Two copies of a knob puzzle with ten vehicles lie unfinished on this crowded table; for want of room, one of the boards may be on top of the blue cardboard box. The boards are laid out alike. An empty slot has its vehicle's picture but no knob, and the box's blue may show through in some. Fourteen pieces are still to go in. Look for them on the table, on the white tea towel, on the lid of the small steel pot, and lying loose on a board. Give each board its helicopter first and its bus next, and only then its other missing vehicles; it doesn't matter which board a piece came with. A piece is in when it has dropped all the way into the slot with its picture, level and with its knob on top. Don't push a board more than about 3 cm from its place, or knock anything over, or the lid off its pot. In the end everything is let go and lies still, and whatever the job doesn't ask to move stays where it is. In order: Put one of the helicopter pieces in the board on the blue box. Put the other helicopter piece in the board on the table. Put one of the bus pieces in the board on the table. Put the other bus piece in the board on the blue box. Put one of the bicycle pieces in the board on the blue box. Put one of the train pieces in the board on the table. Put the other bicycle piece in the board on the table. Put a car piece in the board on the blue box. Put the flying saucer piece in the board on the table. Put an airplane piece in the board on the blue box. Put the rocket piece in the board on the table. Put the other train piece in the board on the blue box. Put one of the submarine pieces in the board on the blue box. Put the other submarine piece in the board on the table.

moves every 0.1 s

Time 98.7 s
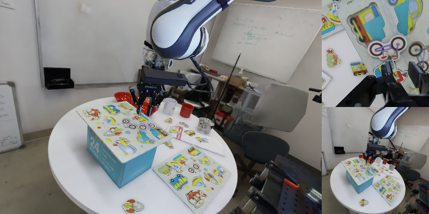C525 R502569375501600499406501465031e581435321

R515510488501504501500
R511508491501504501500
R507507493501504501500
R505507494501505501500
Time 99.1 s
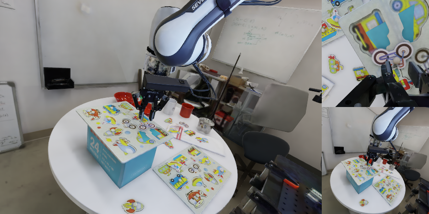C525 R504572373501600498405501468031e581435321

R504509494501505501500
R504511495501504500500
R504512495501504500500
R503510495502503500500
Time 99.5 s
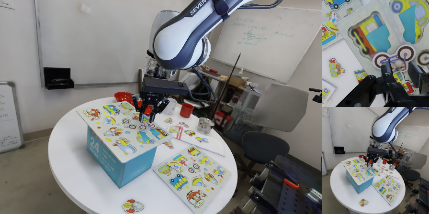C525 R505575373501600498404501472031e581436322

R502507496502502501500
R502504496
R502502496
R503501496
